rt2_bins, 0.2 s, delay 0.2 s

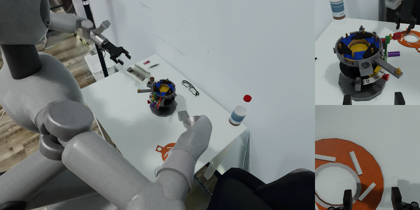R 375 -332 37, 8 16 -98, 90 -44 0, 46. L 397 172 246, 27 -91 -31, -96 -29 -1, 50. Camera 21 -565 878, 39 49 -78, 78 -63 0

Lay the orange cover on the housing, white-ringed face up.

0 128 129 125 128 128 128 92 128 128 128 128 128 128 74
